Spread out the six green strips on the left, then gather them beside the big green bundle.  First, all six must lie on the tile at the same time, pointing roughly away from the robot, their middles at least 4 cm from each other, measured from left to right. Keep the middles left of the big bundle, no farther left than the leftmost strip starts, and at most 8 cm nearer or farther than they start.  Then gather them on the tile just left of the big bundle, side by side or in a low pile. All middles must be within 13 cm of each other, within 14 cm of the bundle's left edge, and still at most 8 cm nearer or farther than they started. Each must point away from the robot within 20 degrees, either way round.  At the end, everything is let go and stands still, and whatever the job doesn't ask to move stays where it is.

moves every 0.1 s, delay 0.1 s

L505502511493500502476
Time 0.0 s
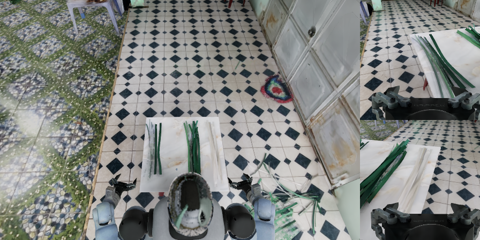C557 R588816356476560576596503528103e584773210 L423813353520557580597501476104e432774209

L510504522486500504476
L519498533486501505473e334408559
L522513526478502506486e334388599
L526521527474501507482e363398634
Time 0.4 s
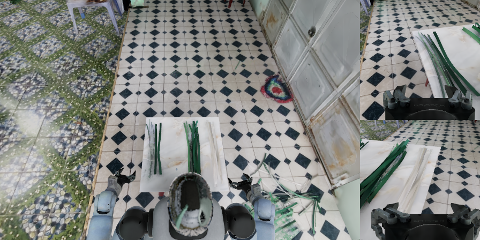C557 R588816356476560576596503528103e584773210 L425810364517567573598499478073e401760224

L526523530473500509487e396404658
L518520522478501509491e435420634
L512517524480500510485e463406638
L511513529484499508487e495398634
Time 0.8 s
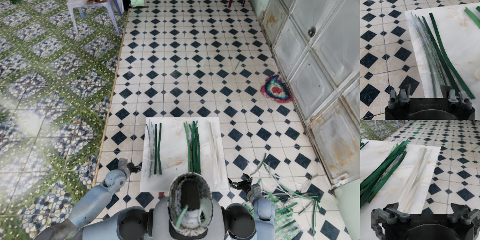C557 R588816356476560576596503528103e584773210 L435817375512586549598498479055e373726270

L511508529489500506491
L503508528490499506484
L510510529490498504486
L514508533491498503490
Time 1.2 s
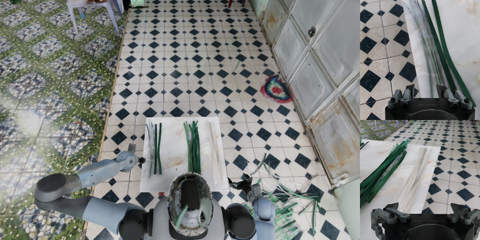C557 R588816356476560576596503528103e584773210 L439820384507593536598499481039e377703304

L516509533493498503485
L516510534495498502487e539486551
L516510532495498502490e538490545
L514511532497497502500
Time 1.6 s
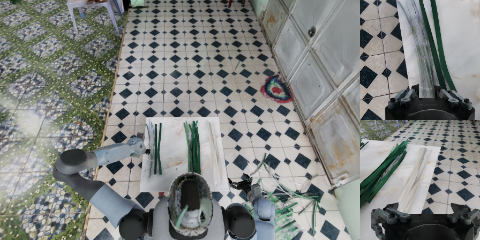C557 R588816356476560576596503528103e584773210 L447825398504597526599500485024e392697328

L517513531500497501500
L518513529501497500500
L518514528500497500500
L519515529500497500500
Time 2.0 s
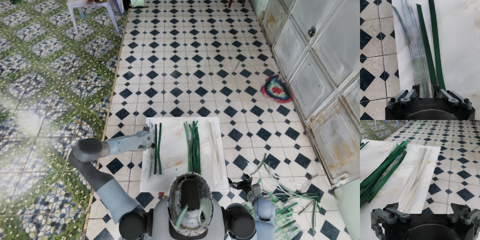C557 R588816356476560576596503528103e584773210 L453831410502597526599500489024e403700340

L520515528501497500500
L518515524501497500500
L515514519
L512512515500498500500
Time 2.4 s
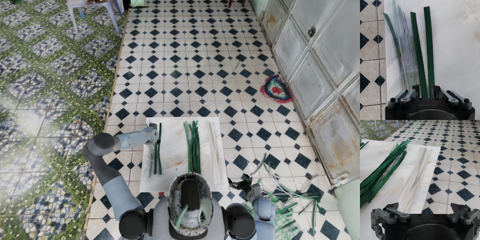C557 R588816356476560576596503528103e584773210 L459836418501596526600501492024e410705347

L510509512
L508506510e504514505
L507505508500499500500e500514503
L506506506
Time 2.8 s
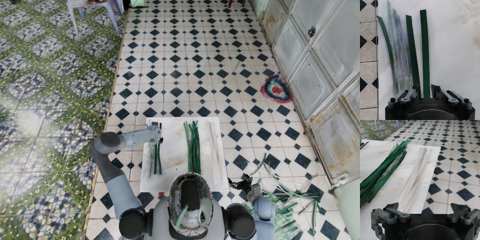C557 R588816356476560576596503528103e584773210 L462840422501597526600501494024e413709350

L505505505
L505504504500499499500
L505503504
L505503504
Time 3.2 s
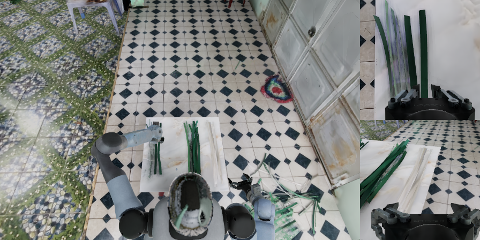C557 R588816356476560576596503528103e584773210 L463841423501597526600500495024e414712351

L506504504e500511501
L505503503e497511500
L502501501
hold
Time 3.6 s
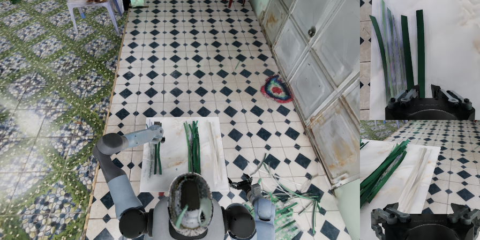C557 R588816356476560576596503528103e584773210 L465843424501597526600500495024e414715351

hold
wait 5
L498501499
L497503497
L496504496500499500500
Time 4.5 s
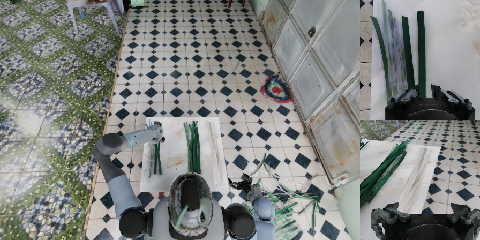C557 R588816356476560576596503528103e584773210 L464842424501596527600500495024e413715351

L497504495
L497505495
L498507496
L498508496e497509499
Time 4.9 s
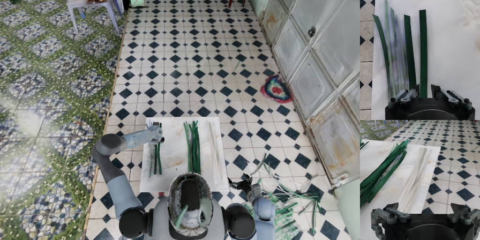C557 R588816356476560576596503528103e584773210 L463843423501596527600500496024e413716351

L498507497e497509499
L501505499
L502504500
L501504500
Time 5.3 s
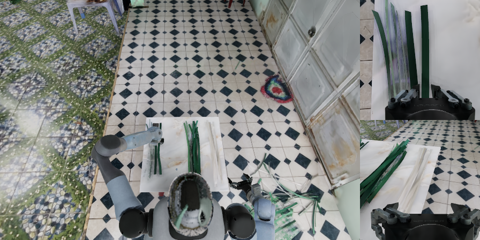C557 R588816356476560576596503528103e584773210 L462846423501596526600500496024e412718351

L502504499
L500500500
L500500500
hold
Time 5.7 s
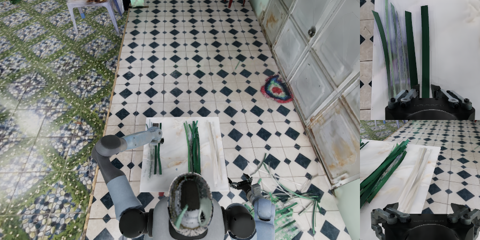C557 R588816356476560576596503528103e584773210 L462846423501596526600500496024e412718351

hold
L501500499500500500486
L501500499500500500486
L501501499500500500490
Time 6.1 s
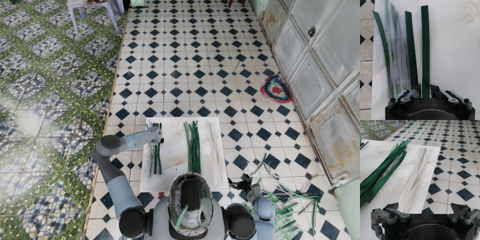C557 R588816356476560576596503528103e584773210 L462846423501596526600500496015e412718351

L500501499500500500495
L500500499500500500495
L500500499500500500495
L500497500
L501492500
L502489500
L504489501
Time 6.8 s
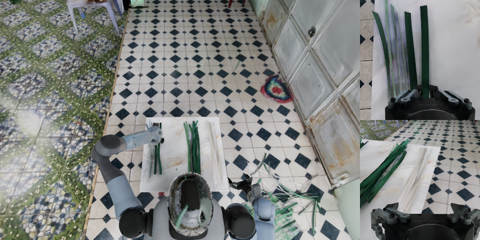C557 R588816356476560576596503528103e584773210 L463844423501596526600500496015e412717350

L503493501
L502496501
L502498500
L501498501
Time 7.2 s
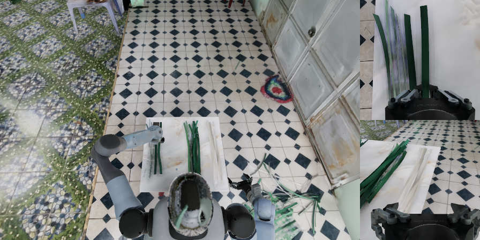C557 R588816356476560576596503528103e584773210 L463842423501597526600500496015e412716350

L501498501
L501498501
hold
hold
hold
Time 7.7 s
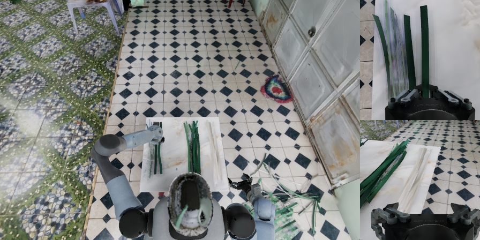C557 R588816356476560576596503528103e584773210 L464842423501596526600500496015e413716351

hold
L513499499
L527497497
L539497497
L539499495
L534501496e513516507
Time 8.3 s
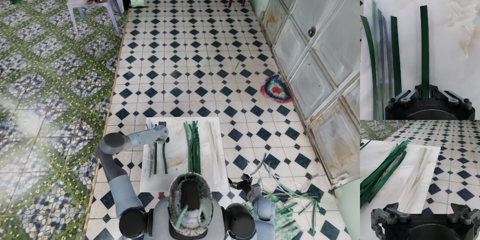C557 R588816356476560576596503528103e584773210 L477840422501596527600500496015e419718354

L534501497e512520506
L537503496
L539503496
L536504497
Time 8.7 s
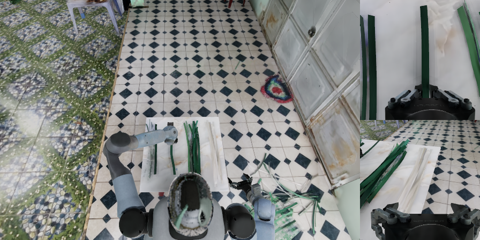C557 R588816356476560576596503528103e584773210 L490841421501596526600500496015e424723357

L535506497e517527505
L527506498e510529502
L522510496
L518511498500501500490
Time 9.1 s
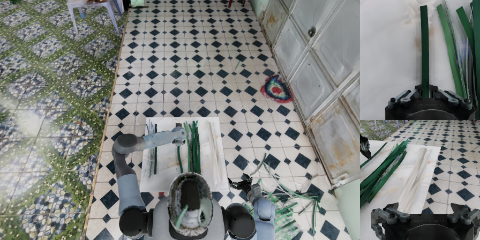C557 R588816356476560576596503528103e584773210 L502843420501596526600500496015e431730359

L511509499
L503507500500500500504e500515499
L499504502500499500514e496514498
L501503499499499499510
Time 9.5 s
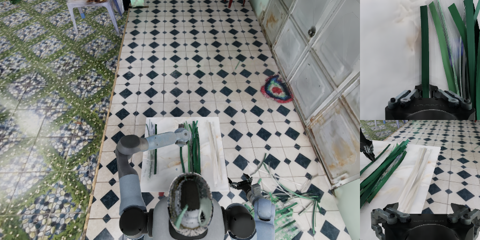C557 R588816356476560576596503528103e584773210 L504845420501597526600500495020e432733359

L499491500500500500507
L497481501
L484476502
L471477501500499500500
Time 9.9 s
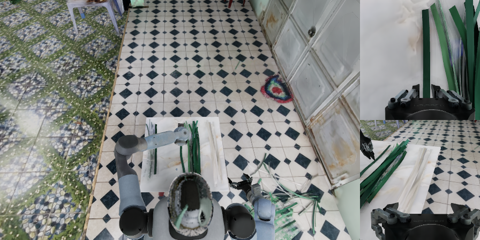C557 R588816356476560576596503528103e584773210 L502839420501597526600500495024e428732358

L462487501500497500500e466496489
L465494500e469500488
L467500497500498500500
L466501498
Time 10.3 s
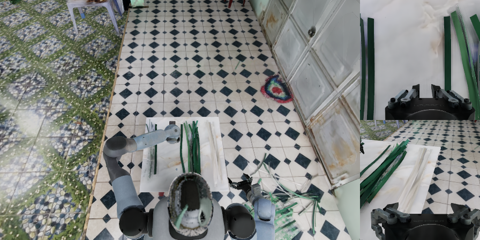C557 R588816356476560576596503528103e584773210 L485835420500596526600500499024e415729352

L465501499500498500500
L462503499
L463504498500498501500
L467505498
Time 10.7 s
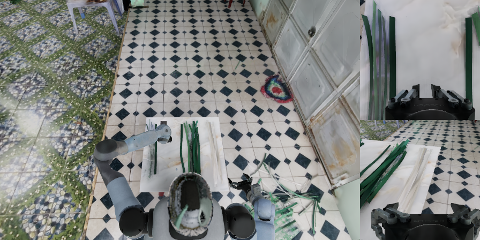C557 R588816356476560576596503528103e584773210 L473835420500596527600499502024e408728348

L472505498
L477505498499499501500
L485504498
L488504498e497493498
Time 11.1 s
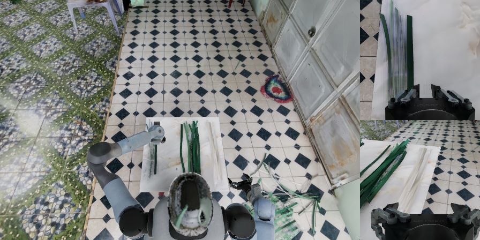C557 R588816356476560576596503528103e584773210 L464836419500596527600500503024e402727344

L487504499e497492498
L486504499
L488504498500499501500
L490504498
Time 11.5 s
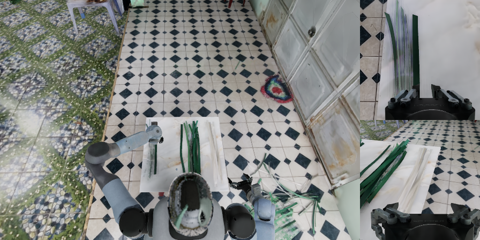C557 R588816356476560576596503528103e584773210 L460836419499596527600500504024e401725343

L491504498
L492504498
L491504498
L492504498
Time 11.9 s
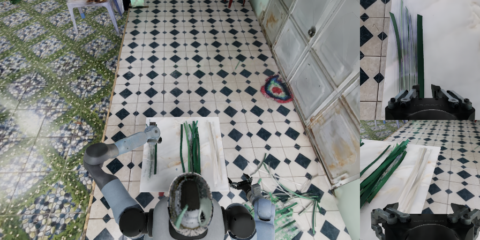C557 R588816356476560576596503528103e584773210 L458836419499596527600500504024e400725342

L495504499
L497504498e502495502
L497503498e502495502
L497503499
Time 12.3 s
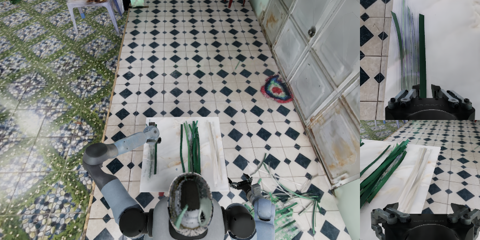C557 R588816356476560576596503528103e584773210 L457836419499596527600500504024e400725342

L499503498
L499503498
L498502499
hold
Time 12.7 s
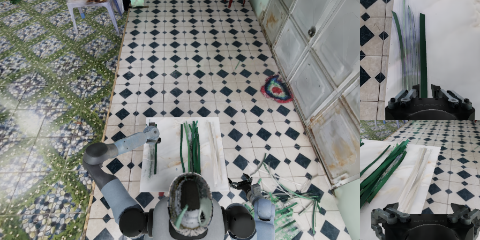C557 R588816356476560576596503528103e584773210 L457837419499596526600500504024e400724342

hold
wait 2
L500505501500499499500
L501510501
L499516500
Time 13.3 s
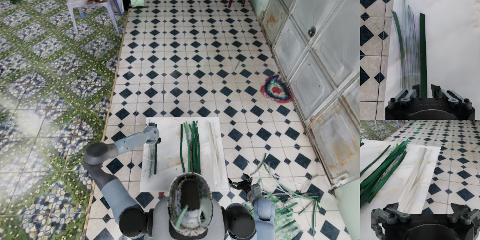C557 R588816356476560576596503528103e584773210 L457839419499596527600499505024e400725343

L499518499
L499512498
L499509498e505498504
L500509500e506497505
